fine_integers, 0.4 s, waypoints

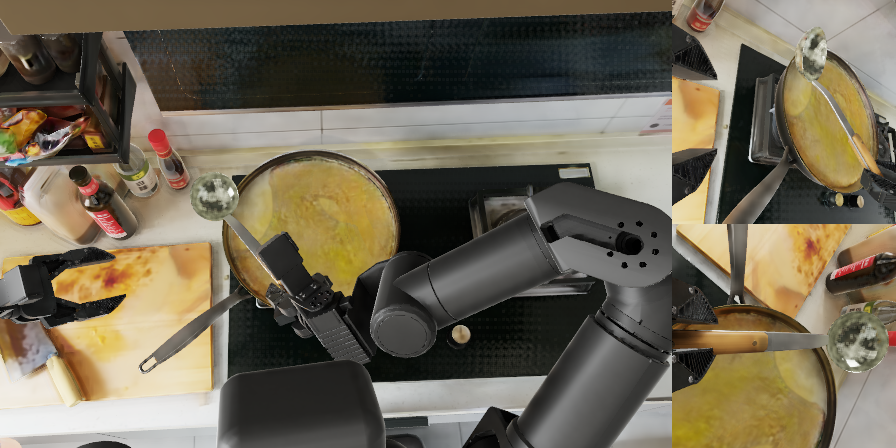R 327 24 252, 47 34 -81, 60 -80 1, 21. L 351 299 248, 35 -69 -63, -94 -25 -24, 61. Camera 36 -35 1211, 38 -3 -93, -5 -100 1
32727,2420,25196,-26812,-8889,-8681,2138,35069,29895,24779,19517,-16825,11274,6103

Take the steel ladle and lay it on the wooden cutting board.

32916,12856,22077,-23410,-13949,-8556,578,35149,23892,25723,14782,-21398,8237,6000
